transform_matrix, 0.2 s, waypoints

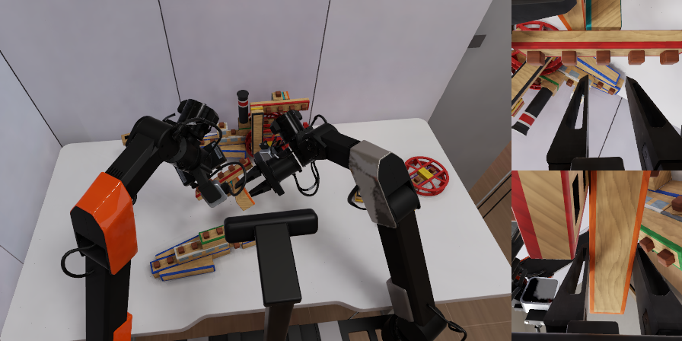R 305 23 151, -26 88 -40, -34 -47 -81, 31. L 345 87 184, 39 -29 -87, -26 88 -40, 29. Camera -175 45 830, 62 -7 -78, -11 -99 0
right matrix: 0.903 -0.345 -0.258 0.305 0.070 -0.473 0.878 0.023 -0.425 -0.811 -0.403 0.151; gripper: 0.031
left matrix: -0.880 -0.263 0.395 0.345 -0.389 0.876 -0.285 0.087 -0.271 -0.405 -0.873 0.184; gripper: 0.029

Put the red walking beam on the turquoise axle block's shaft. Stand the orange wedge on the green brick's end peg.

right gripper: 0.000
left matrix: -0.879 -0.259 0.401 0.343 -0.391 0.872 -0.294 0.088 -0.274 -0.415 -0.868 0.191
